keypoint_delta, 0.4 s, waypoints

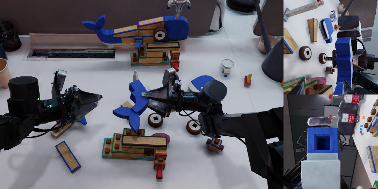R 18 542 437, -100 -8 0, -8 99 6, 30. L -122 534 420, 81 30 50, 40 -91 -9, 44. Camera 707, 1 77 64, 100 -1 0

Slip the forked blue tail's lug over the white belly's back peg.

R500500500499512501501487499 L534521519498446498525463497
